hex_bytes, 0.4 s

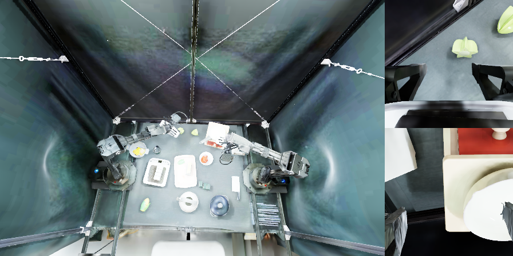R 242 1010 387, 9 97 22, -97 4 24, 63. L -109 1146 546, 26 85 46, 79 10 -61, 63. Camera 1238, 2 90 44, 100 -2 0

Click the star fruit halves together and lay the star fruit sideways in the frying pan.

8007FA8017FB7F87FC02C84C84485A7FA8077FE050
